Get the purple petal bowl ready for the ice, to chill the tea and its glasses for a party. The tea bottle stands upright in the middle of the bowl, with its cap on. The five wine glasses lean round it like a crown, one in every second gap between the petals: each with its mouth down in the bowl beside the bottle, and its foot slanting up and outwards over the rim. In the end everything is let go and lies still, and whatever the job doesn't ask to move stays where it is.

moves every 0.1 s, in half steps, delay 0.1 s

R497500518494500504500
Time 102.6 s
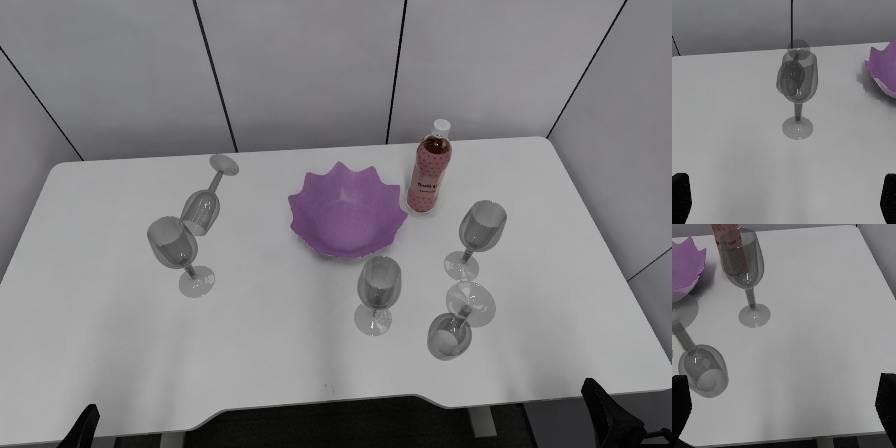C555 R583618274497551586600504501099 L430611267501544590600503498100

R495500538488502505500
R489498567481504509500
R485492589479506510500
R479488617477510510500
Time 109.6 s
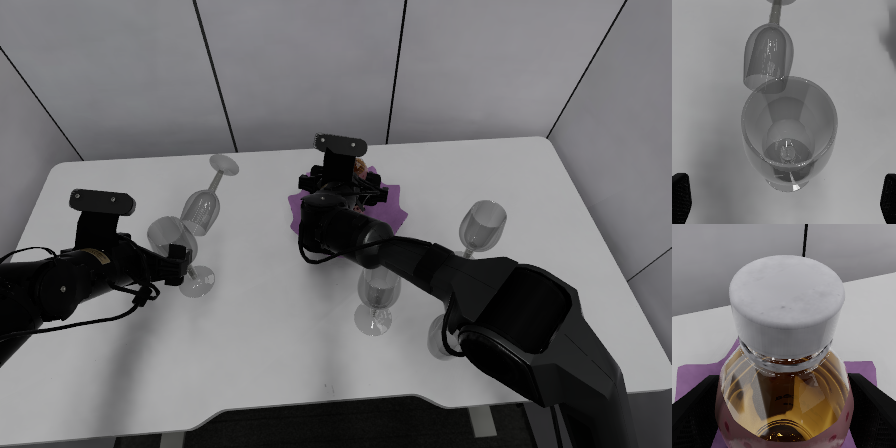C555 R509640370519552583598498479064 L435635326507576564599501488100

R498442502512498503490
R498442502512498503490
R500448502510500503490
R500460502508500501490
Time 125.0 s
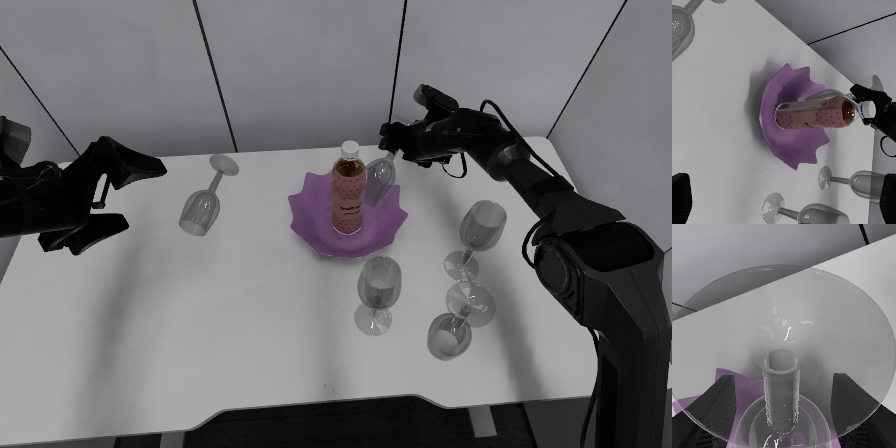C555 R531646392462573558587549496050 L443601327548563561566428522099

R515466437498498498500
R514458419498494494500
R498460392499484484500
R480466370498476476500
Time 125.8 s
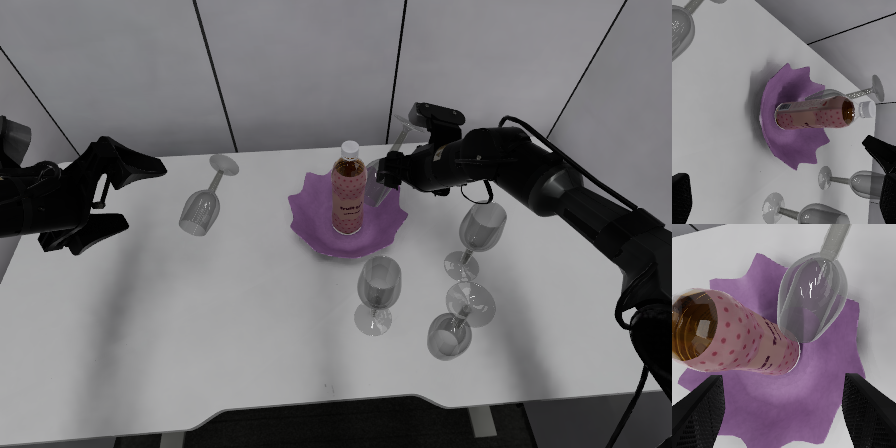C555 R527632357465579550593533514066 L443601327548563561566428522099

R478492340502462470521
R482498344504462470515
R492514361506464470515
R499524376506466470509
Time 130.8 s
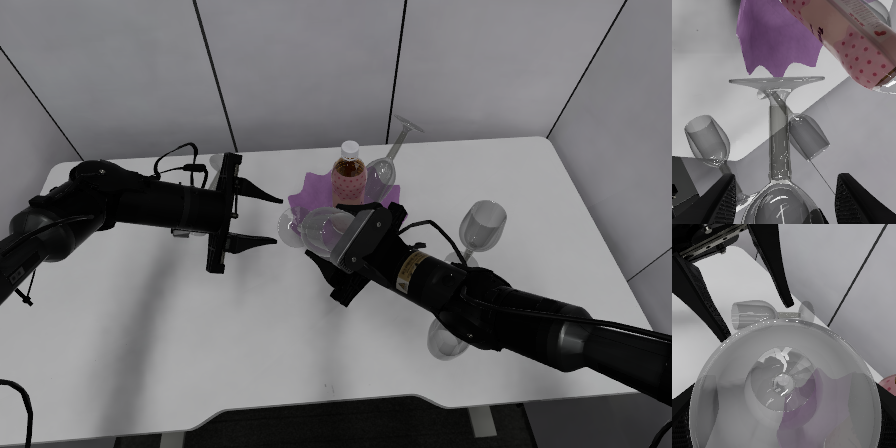C555 R498620325429532563555469578069 L481625334581554523517442580051

R498490500 L508498499
R498490500 L506498498
R498490500
R500492500
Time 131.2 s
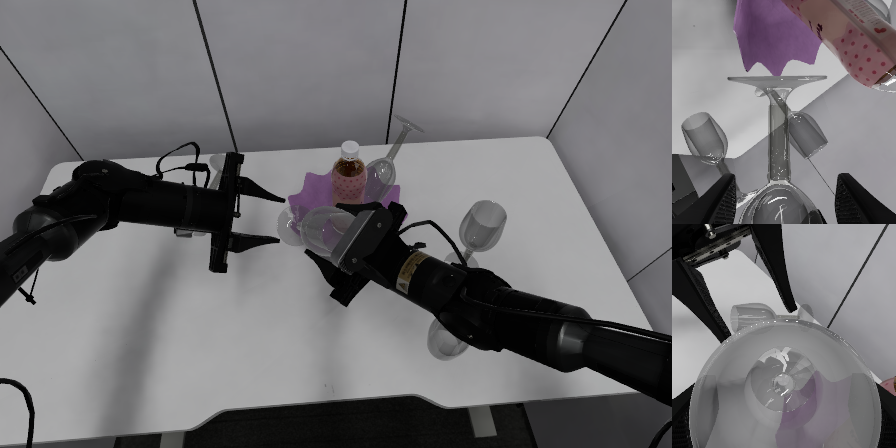C555 R498619326429531563555469577069 L482625334582553522516442580051

R500494500
R500494500
R500496500
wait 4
L516512503
L534522507
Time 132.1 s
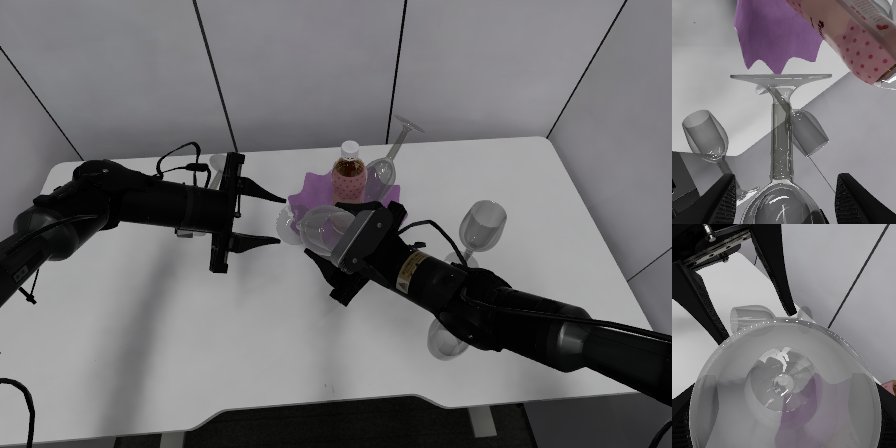C555 R498619326429530563555469577069 L483625333582553521516443580051

L547532510
L553536514500496502500
L549534516
L543530515
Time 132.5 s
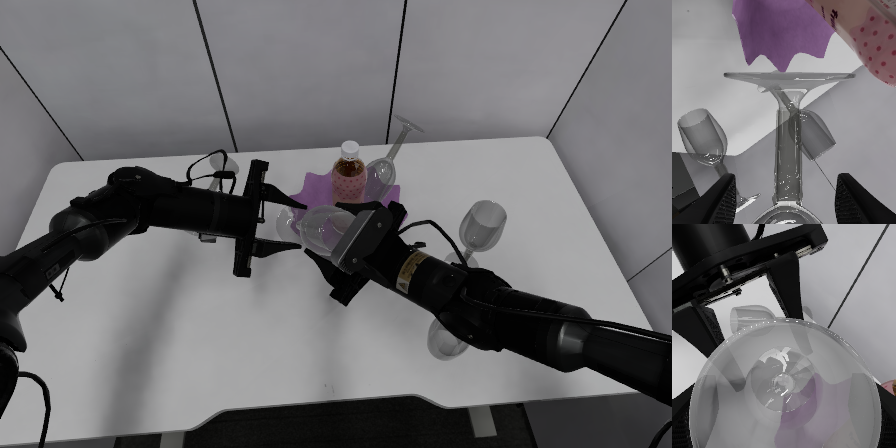C555 R498619326429530563555469577069 L491629334582553520517444581051

L523518514
L509508513
L499502510506496500460
L497500510506498502460
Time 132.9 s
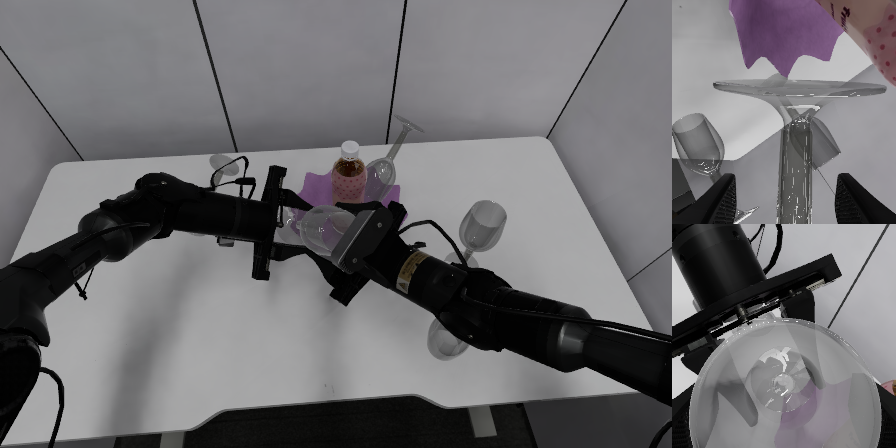C555 R498619326429530563555468577069 L496632335582553520516445582044

L495500508504498502465
L496502506504498502484
L496502504502498502488
L496502504502498502488
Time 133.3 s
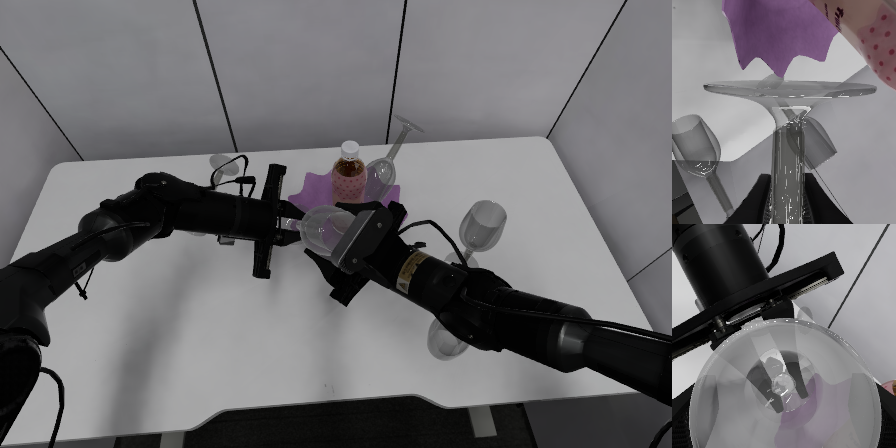C555 R498619326429530563555468577069 L496632335582553521516444581013

L498502502502500502488
L498502502
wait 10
R500498500500500500531
R500498500500500500531
R500498500500500500525
R500502500498500498506 L502496494
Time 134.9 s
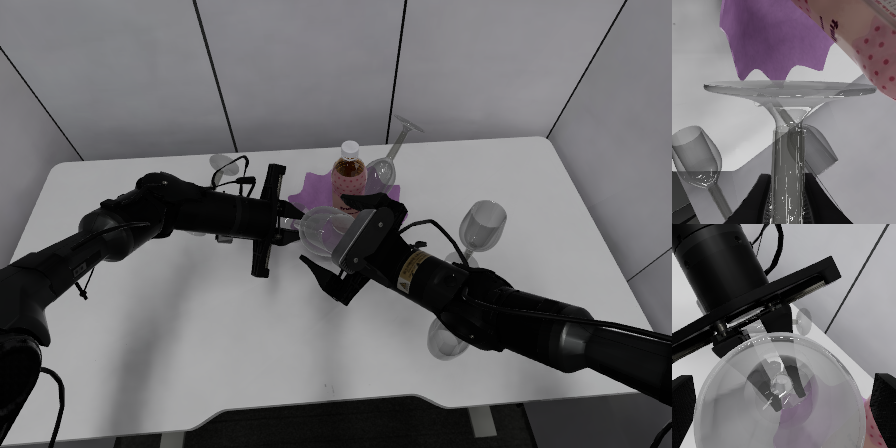C555 R498618326429530563555468577096 L495633336580555523517442580013

R500504500 L504494494496500494490
R500504500 L504494494496500494490
R500508500 L504494494496500496490
R513500487 L504496494
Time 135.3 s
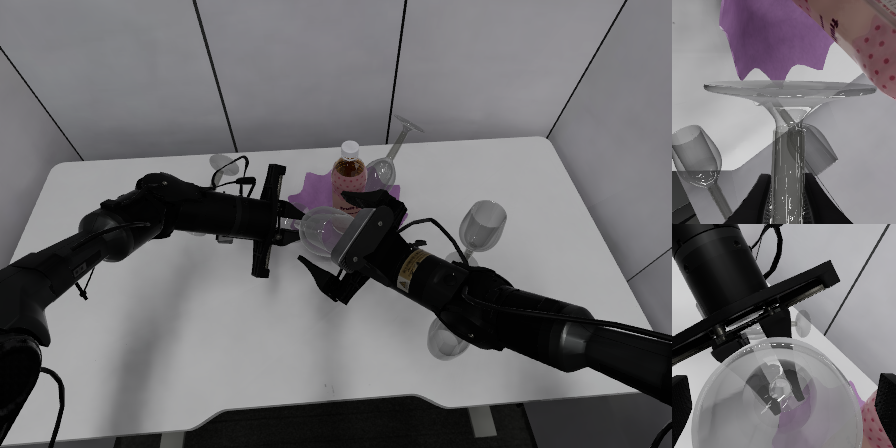C555 R498618326429530563555468577099 L495633336581554522517442580013

R528492474 L502498496
R548484453
R561484440496498500500
R575488439494500498500
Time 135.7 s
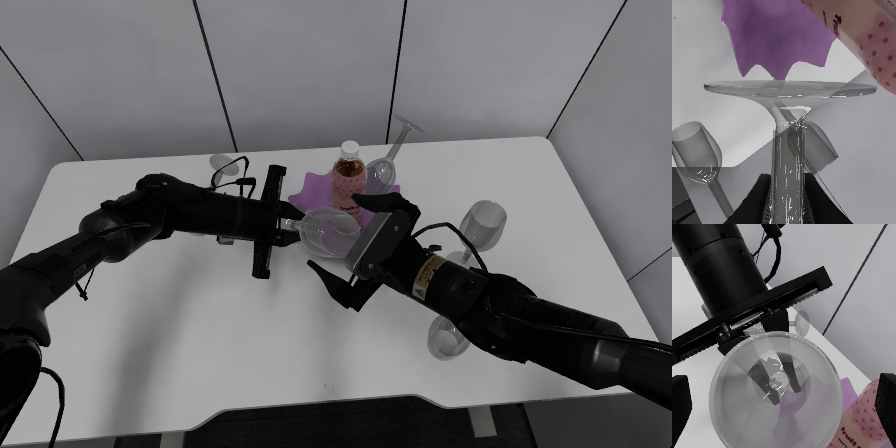C555 R503614321428529563555468577099 L495633336581554522516443580013

R580494444492504497500
R584508470488514495500 L495498510505498508490
R589520495484524495500 L488498521513496517490
R594540527476538494500 L479496539524494532490
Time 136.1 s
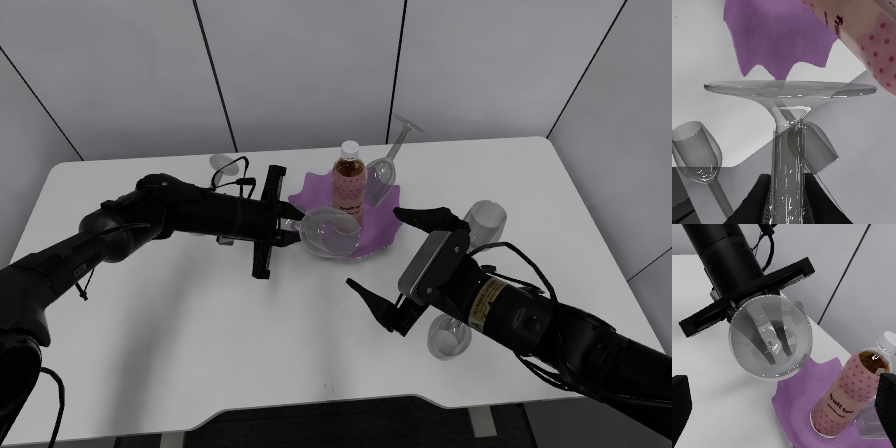C555 R516610313431530565558470576099 L495633336581555522517443581013

R599554547468548494500 L474494552533492543490
R614566559460556495500 L467494568544490553490
R628568560456564497500 L460494579552490560490
R634566558452566496500 L453488593557490564490
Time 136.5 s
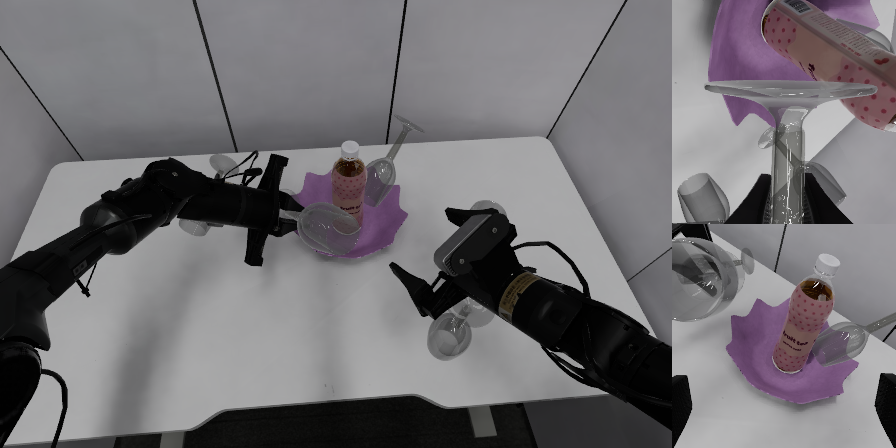C555 R533617321451543576576478562099 L491634343566568534528437572013

R636568556450564498500 L450482601563492565490
R623570547450554498500 L450476607566496563490
R609572540450544502500 L452476611567500563490
R586566532456530505500 L455474615570506561490
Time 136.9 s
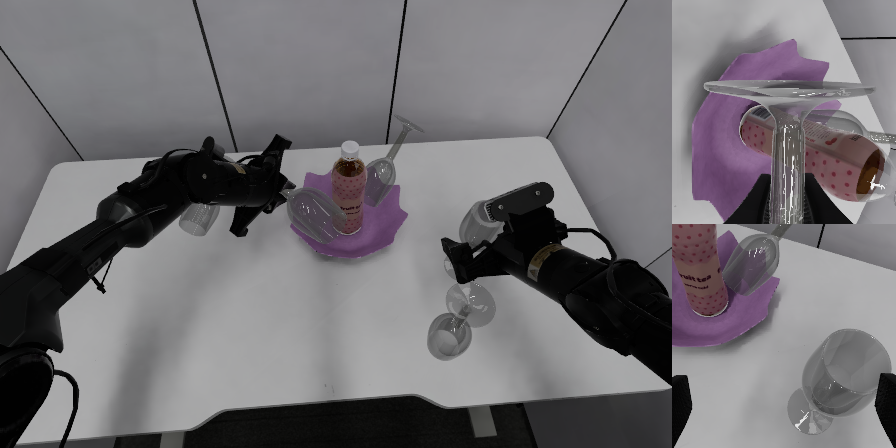C555 R556626330479563575593490534099 L482632357539572557551432552013

R566562527461522507500 L463468618572512557490
R535542515473510506500 L479466623574522552490
R514526505486504503500 L495464624575532548490
R500514500492500501500 L521466624576540534490
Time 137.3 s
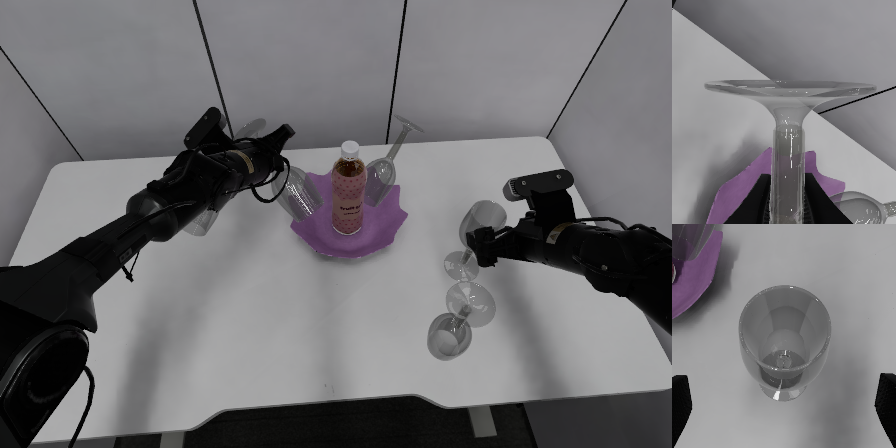C555 R566633335486575564597499523099 L476631375522558578575438524013

R498512500 L539468623577548522490
R498512498 L558466605570550503490
R500512498 L570464585563552495490
R500510498 L574460560549550486490
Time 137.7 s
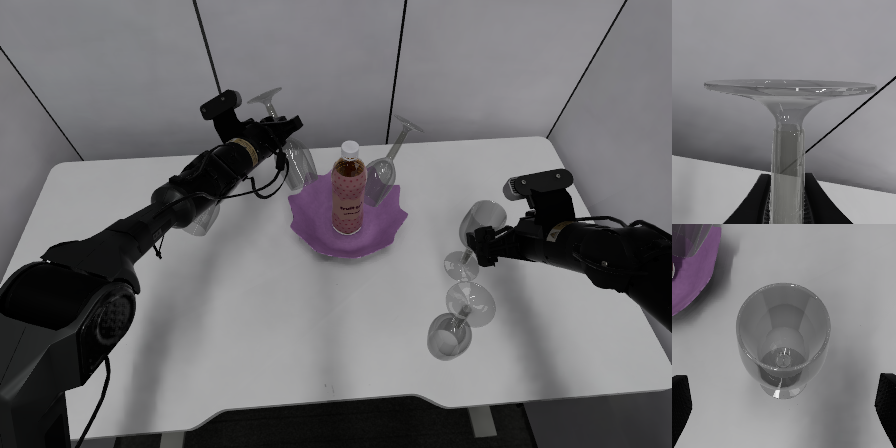C555 R567634335486576563597499523099 L479630395536530588582444485013

R500506500 L575458544540550481490
L570468523525548482490
L565482511515546485490
L554512498507538490490
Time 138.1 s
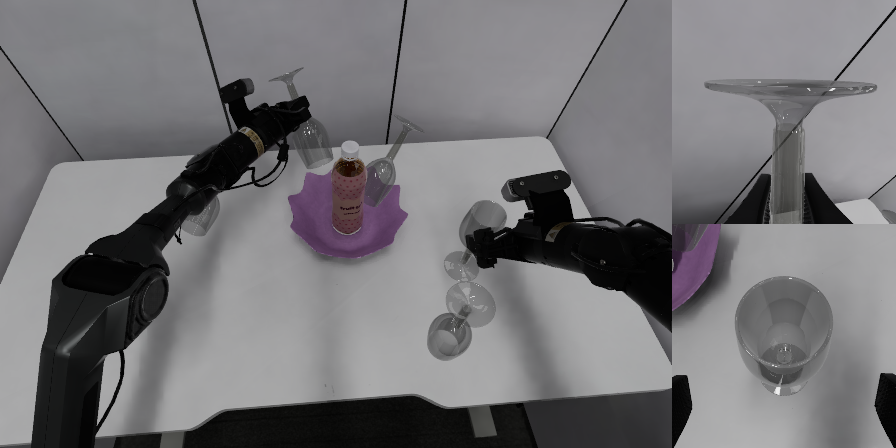C555 R567635334486577562597500523099 L489626404558508581569442457013

L545538489502532494490
L531534486500522498490
L519516489502514498490
L511496491504508500490
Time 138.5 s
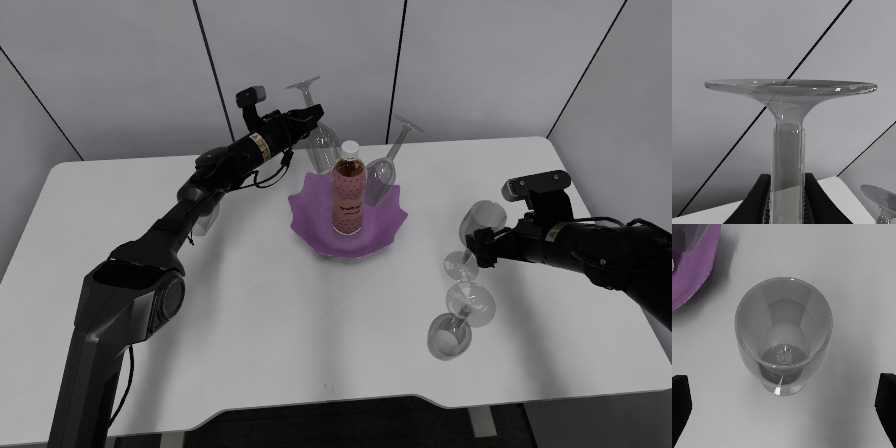C555 R567635335486577562597500523099 L495632404569506572560439448013

L509484493506506500490
L507484492506506500490
L507484492506506500490
L506486494504506500490
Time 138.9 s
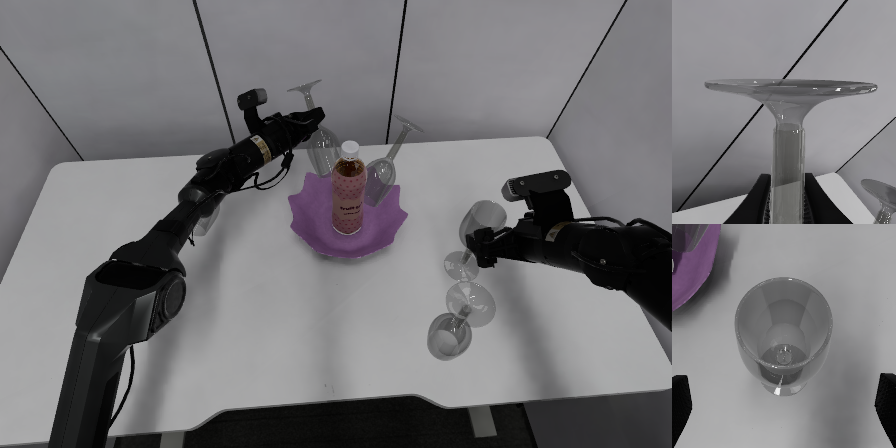C555 R567635335486577562597500523099 L496632403570506572559439447013

L504490496
L502496498
hold
hold
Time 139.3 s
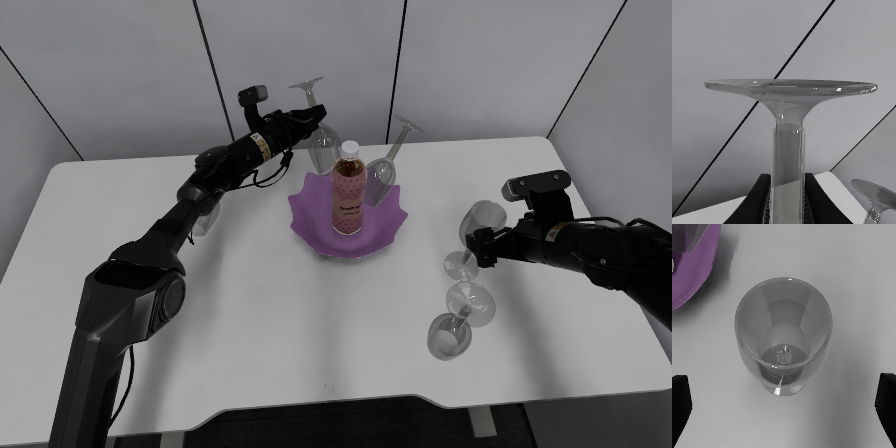C555 R567635335486577562597500523099 L496630403571505570558441445013

hold
R495516516 L500518498
R492532531500498498500 L502532494500498498490
R489546545 L505548490
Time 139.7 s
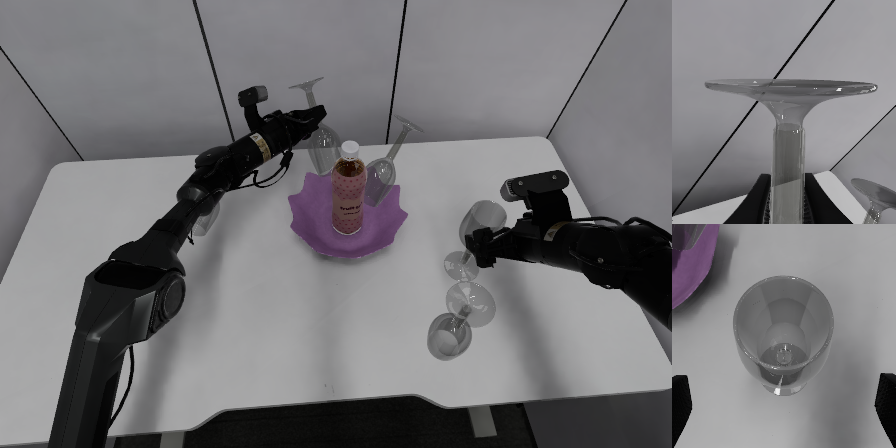C555 R566637335486578561597500523099 L496631403571505570558440445013

R486550555 L505554488
R484546551506498500500 L507548488
R484540547506498500500 L511544487
R488520529506498500500 L513540487
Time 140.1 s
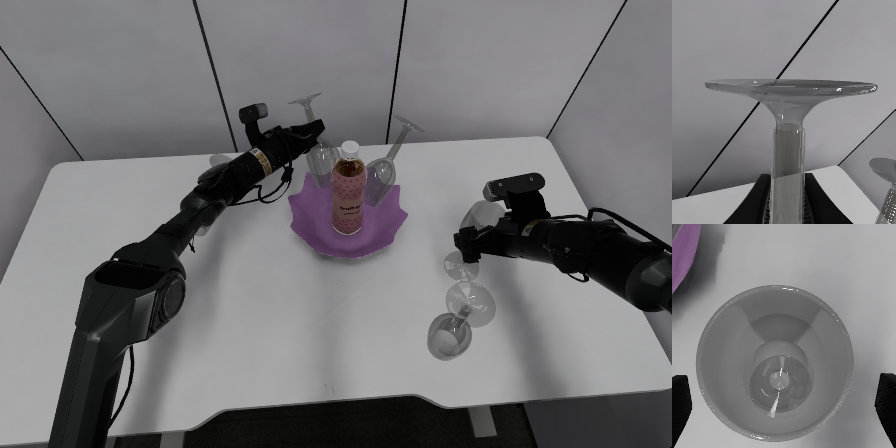C555 R565647343486579560597499523099 L495639401570505571559440446013

R491504517 L515538487
R493494508 L515528489
R496494506 L515520491
R496494506504500500460 L513512493
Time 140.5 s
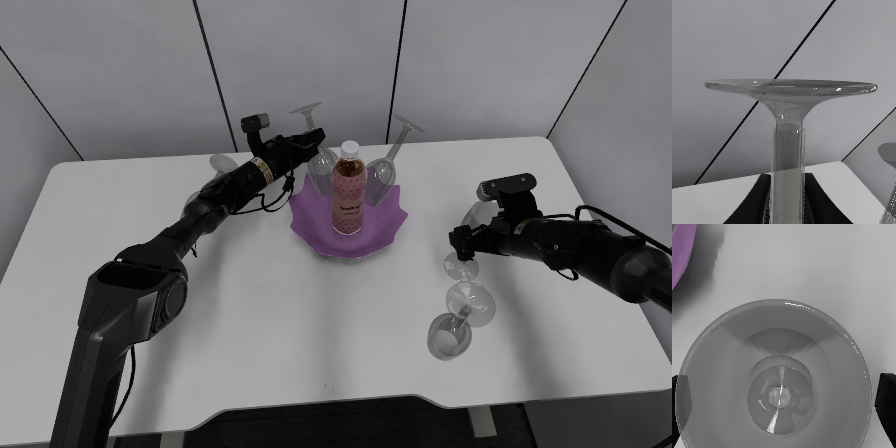C555 R565649345486578561597499523099 L496643400570504572559440446013

R496494506504500500460 L512510495
R496496504504500500460 L512510495
R498498502502500500460 L512510495
R500498502502500500460 L510508495
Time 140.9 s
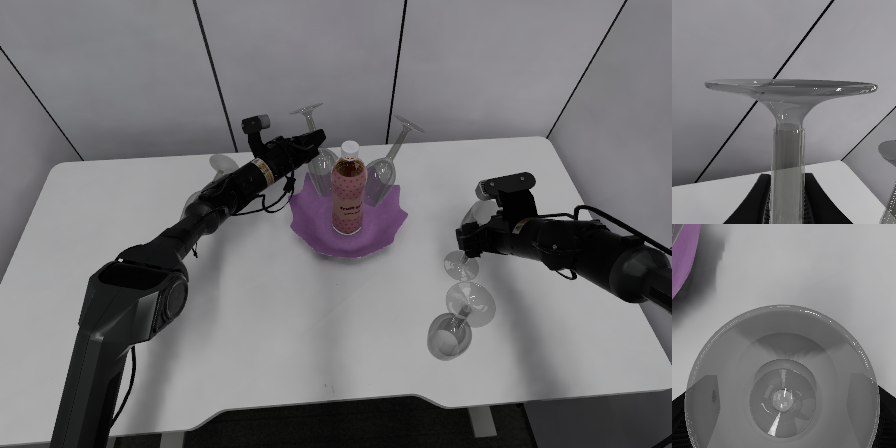C555 R564648346486577562597499523068 L496643400570504571559440446013

R500500500500500500460 L506506496
L502504498500502500538
L500502500500500500538
L498502500500500500529
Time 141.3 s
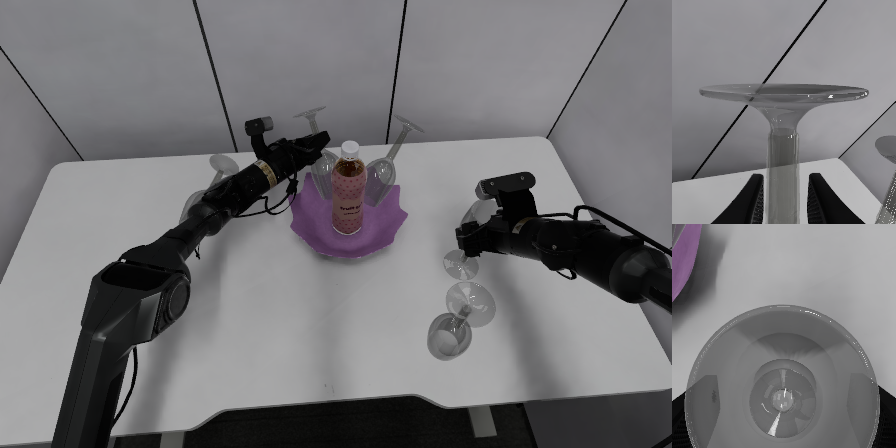C555 R564648346486577562597499523068 L497644399571504571558440445031

L498504502500500502509
L498504500
hold
hold
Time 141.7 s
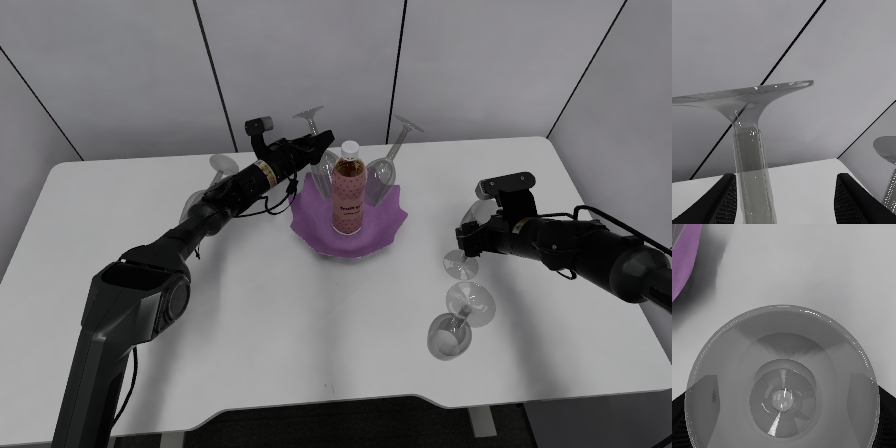C555 R564648346486577562597499523068 L497644399571504571558440445050

R500484500 L487502491
R498468500 L477502482
R496444500500502506490 L464494469500500500500
R492424499499504510490 L455480463500498496500
R476416504496512530490 L455464455499494486500
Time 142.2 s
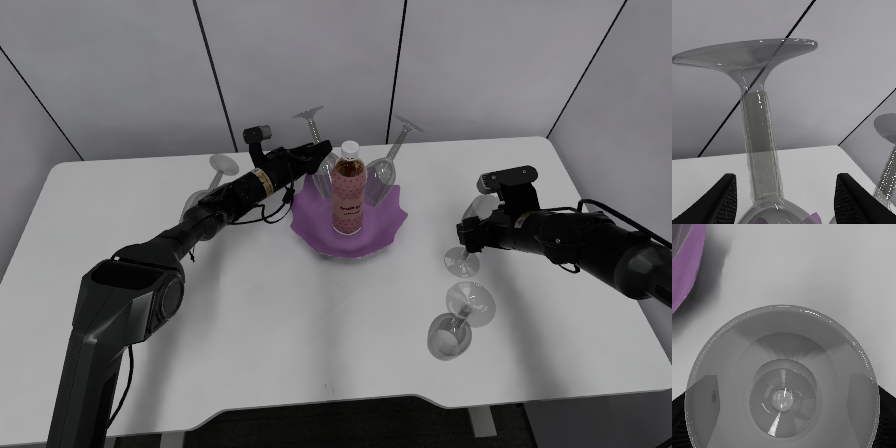C555 R564644346485578561597500523068 L495647395572507569558439446050

R461418507492518548490 L464458447496492478500
R443418508487522567490 L481450438487488465500
R435418511484522577490 L497446430481484454500
R427420513482518583490 L512442421476480446500
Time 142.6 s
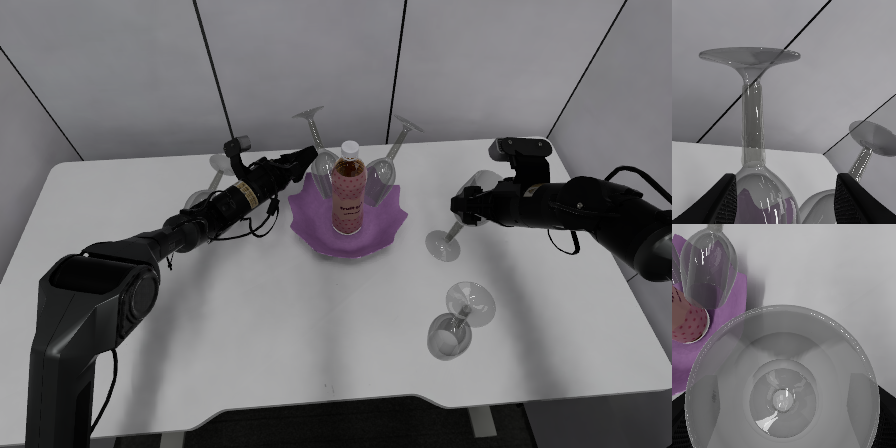C555 R557631348472575560596526512068 L490642386568503573552429453050

R421428514480514585490 L520442415472476442500
R427438511478508579490 L524446414472478442500
R431444505476502574490 L524450414474480444500
R448448498479498563490 L528454420476482446500
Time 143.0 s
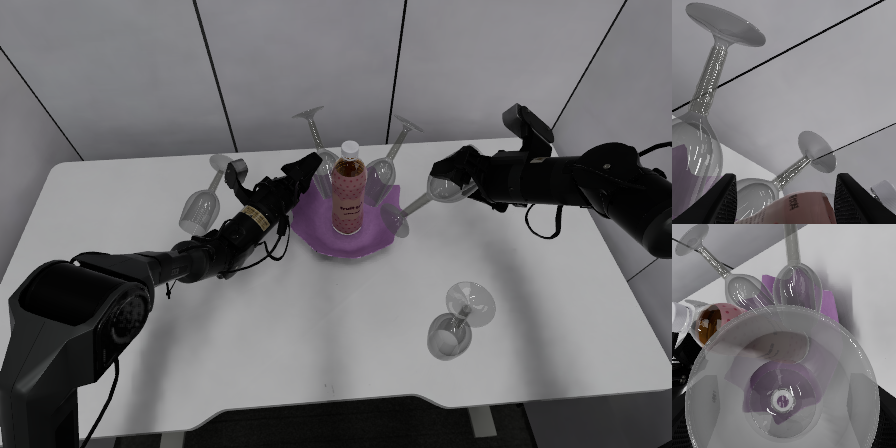C555 R545621351447563557575566498068 L494635371558496581532409472050

R458452493482494553490 L532458424478486450500
R475464492489494533490 L546460421476488444500
R486476495495494518490 L558460416473490438500
R492486495499496508490 L575460411469490430500
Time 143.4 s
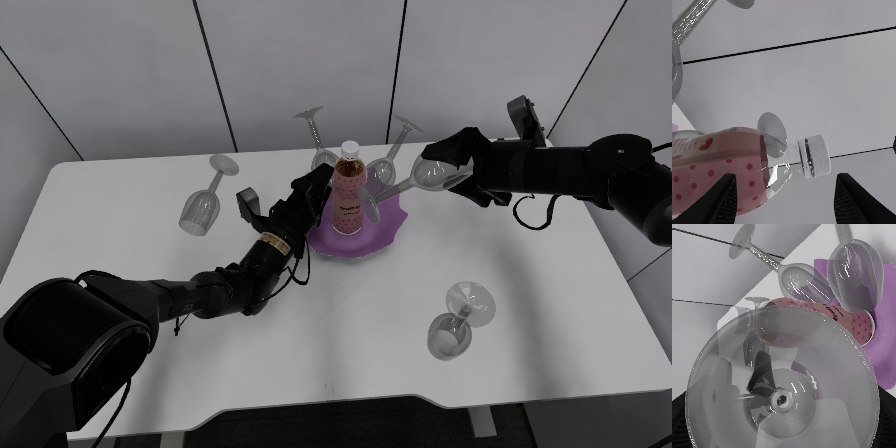C555 R540615351433553552557582491068 L501629358550492586506401488050

R494490498500498506490 L585460408467490425500
R496490498 L583466414467492429500
R496490496 L574468421469492434500
R496492496 L559468436474492442500
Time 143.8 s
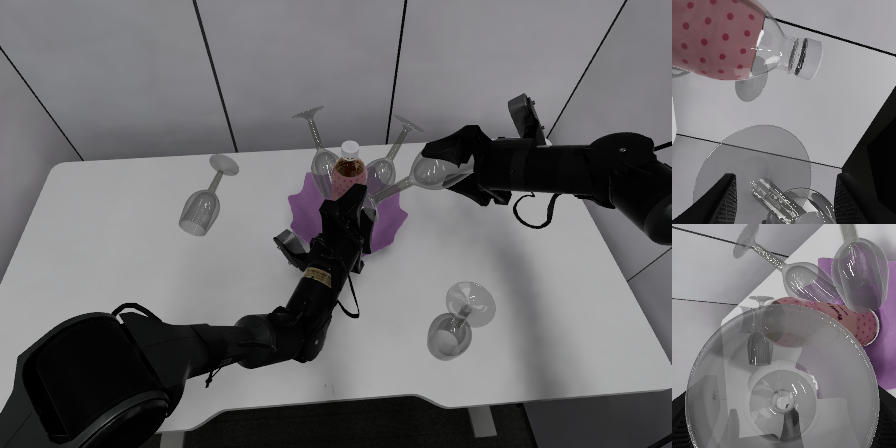C555 R540614352432552552556582491068 L515625344541492591469405506050

R488494493 L563460438482498449500
R483494491500494504490 L554460452493504465500
R479496488498494504490 L545464467500508478500
R475498486496494506490 L536466477505510488500
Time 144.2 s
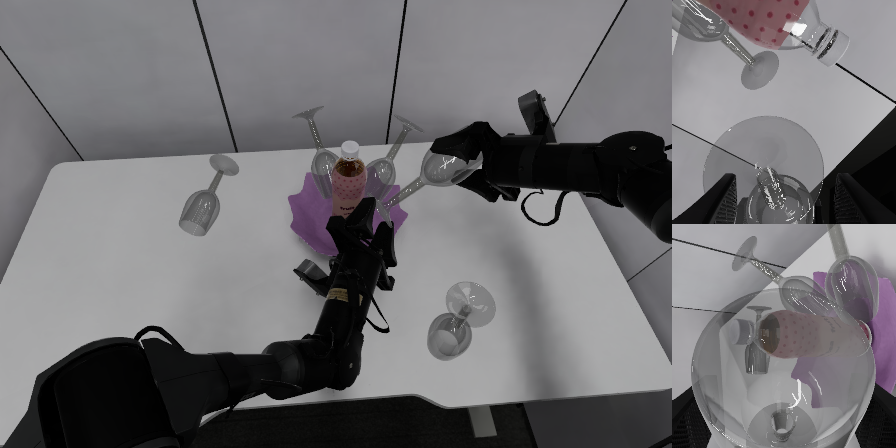C555 R543614353434552554557582492068 L519625338532495595449415513050

R473498484494494506490 L534468480507510490500
R473500484494494506490 L534470480507512492500
R473500484494494506490 L534470480507512492500
R473502482494494506490 L531474482504510494500
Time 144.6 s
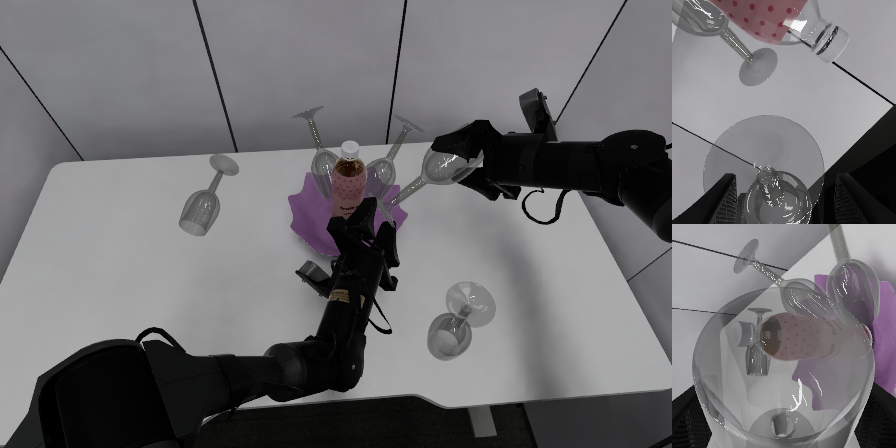C555 R543613354434551555557582492068 L519624337532495595447416513050

R473502482494492506490 L531474482506510494500
R473502482494492506490 L531474482506510494500
R473502482494492506490 L529474482506510494500
R473502482494492506490 L529476484504510494500
R473504480494492506490 L529476484504510496500
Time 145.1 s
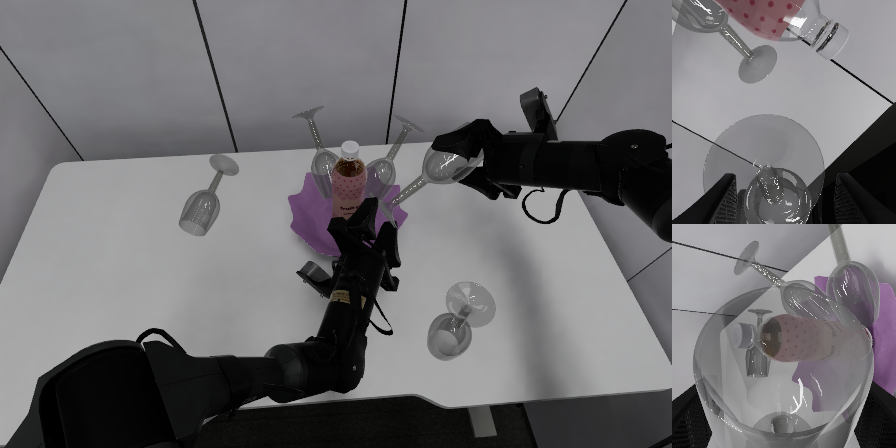C555 R543613354434551555557582492068 L520624337532494595446417513050

R473504480494492506490 L529476484504510496500
R473504480494492506490 L518484479504510496500
R473504480494492506490 L508490475504510496500
R473504480494492506490 L492500467502508496500
R477504482494494506490 L483508463500508498500
R485502489494496504490 L481512456496504498500
R494500496 L479512454490500499500
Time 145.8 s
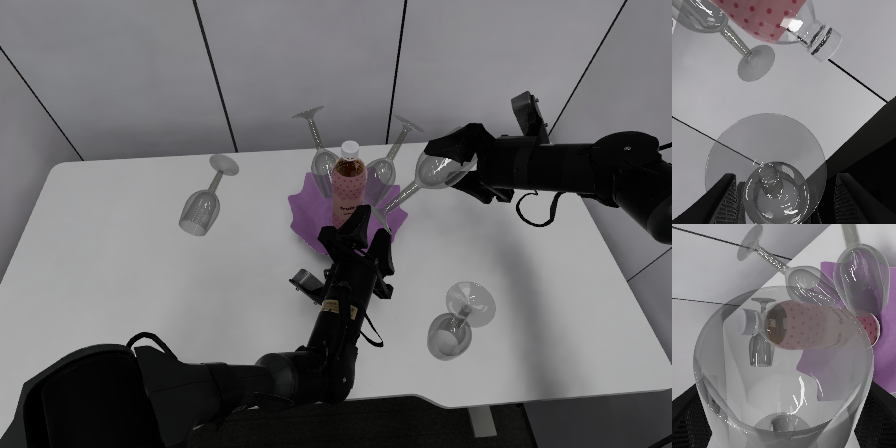C555 R540614351431551551556583493068 L517624333533493594445417513050

R504498502 L493498453482494499500
R510498507 L499486454478486498500
R515500511504504496490 L514478471474482502500
R515500511506504496490 L525474488470480504500
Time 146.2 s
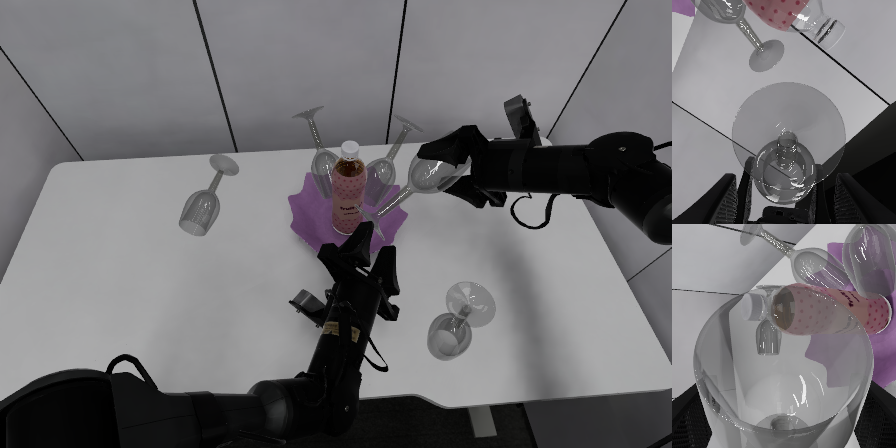C555 R537614350429551548553584490068 L518622325531499595442420518050

R513500511506504496490 L531474510472482504500
R511500509504502496490 L536476525474486504500
R510500507 L533486537477488506500
R506500504 L533500543479492508500
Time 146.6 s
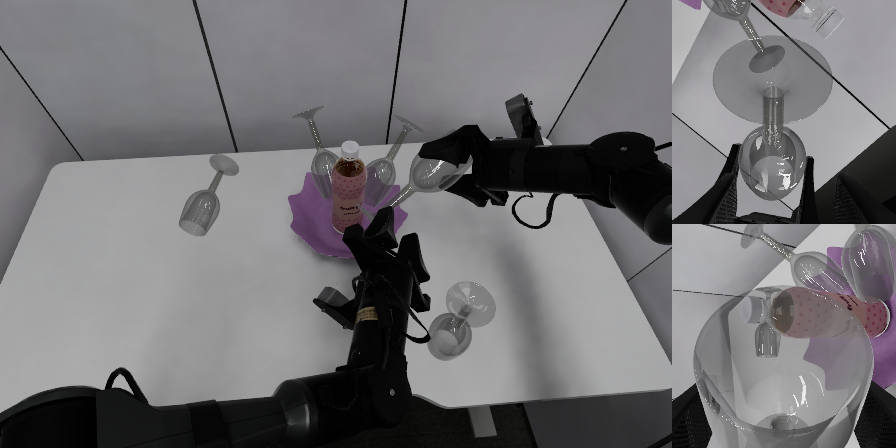C555 R538614350429551549554584492068 L525613326522511597438424522050

R504500502 L518514531485496509500
L504522520491498507500
L495524514493498508500
L493522512496498506500
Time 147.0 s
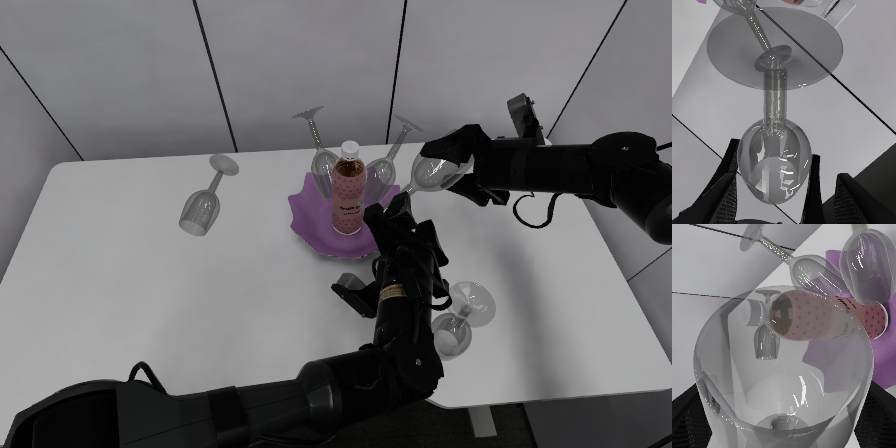C555 R539614350430551550554584491068 L529612329519516597439425525050

L493520512496500506500
L493520510496500506500
L495516508496500506500
L496514506
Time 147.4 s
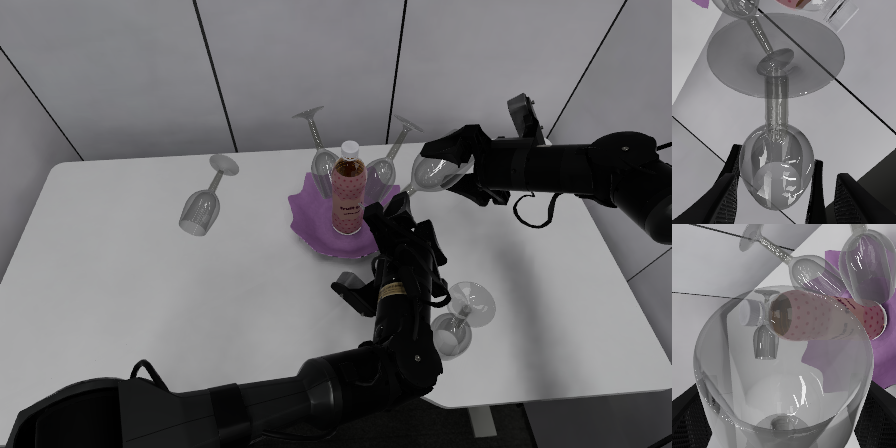C555 R539614350430551550555583492068 L529613330519518597440425526050

L498510502
L500504500
hold
hold
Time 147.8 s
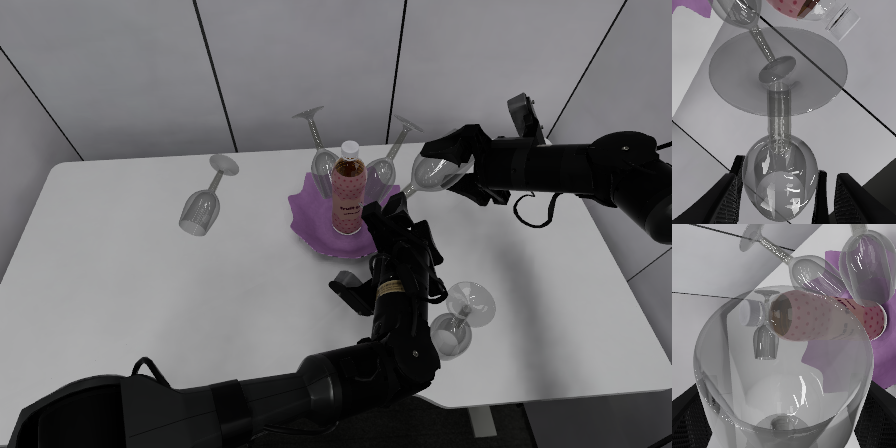C555 R539614350430551550555583492068 L528614331518519596441424526050

L501508518
L501516534500498502500
L502520552
L504516560
L504510556
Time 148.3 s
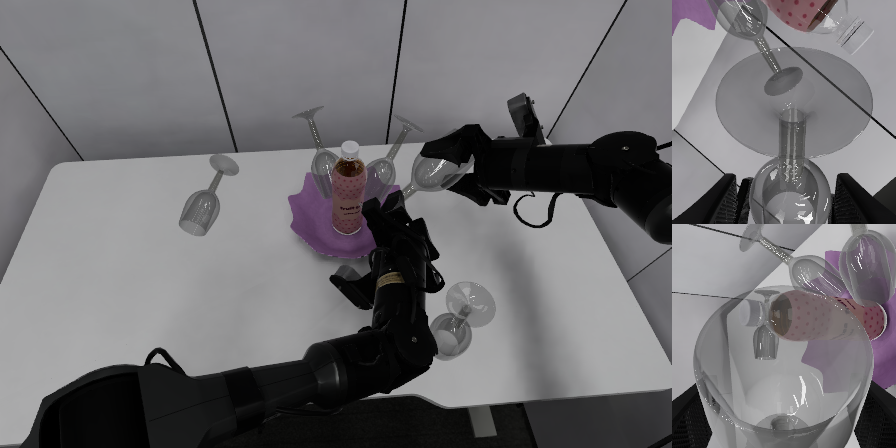C555 R539614350430551550555583492068 L528619336517521596441424527050

L504504550
L504496532
L505490514
L506488504502500496460
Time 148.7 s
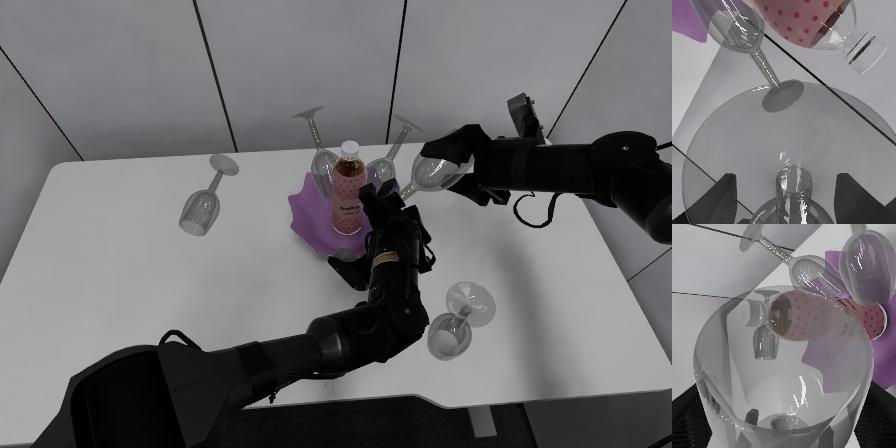C555 R539614350430551550555583492068 L527622343516522596442423527050

L506486502502500496460
L506486502504500496466
L504490500502500498485
L504492500502500498488
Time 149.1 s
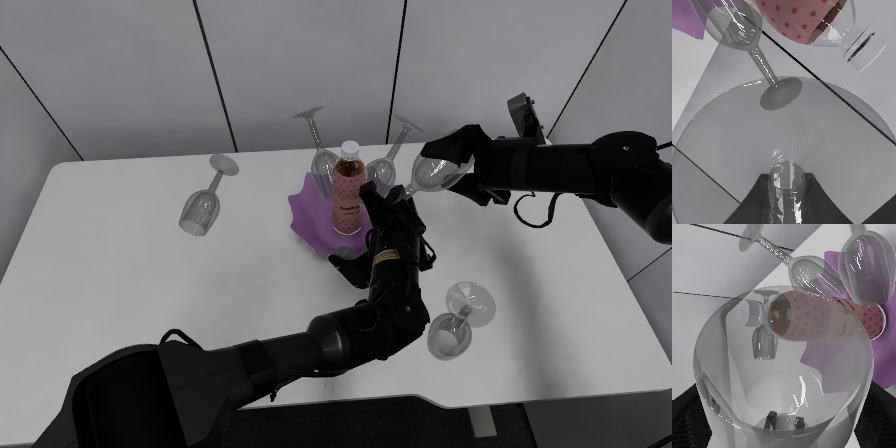C555 R539614350430551550555583492068 L527621344517521596442423527014

L504492500502500498488
L502492500502500498488
L502492500
L502494500
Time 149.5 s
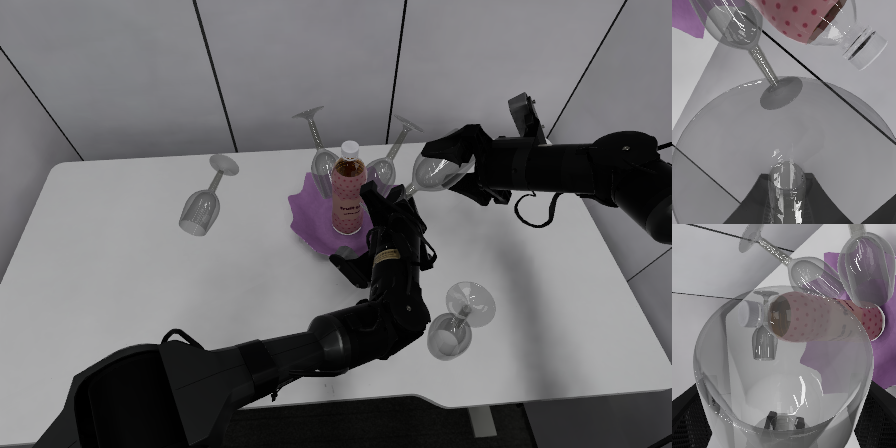C555 R539613351430551550555583492068 L528621344517521596442423527014

L502494498
L500494498
L500494498
L500494498
L500496498
L500496500
L500496500
L500496500
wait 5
R500500500500502500532
R500500500500502500532
R500502500500500500526
R500502500502500500507 L498502500
